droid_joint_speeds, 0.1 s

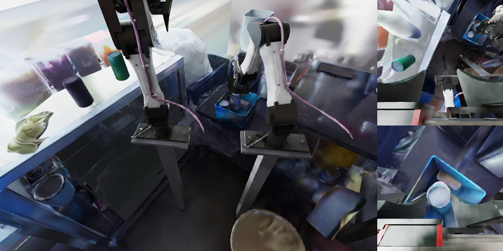R joints 16 138 62 25 7 6, 450 -101 135, 64 6 -77, 12 -99 2, 64. L joints 11 86 110 -88 4 10, 271 251 578, 45 0 -89, -1 -100 -1, 87. Camera -423 -3 818, 65 16 -74, 16 -98 -7

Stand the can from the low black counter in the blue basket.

[0.05, 0.06, 0.06, 0.02, 0.02, 0.04, 0.74, 0.00, 0.00, 0.00, 0.00, 0.00, 0.00, 0.00]
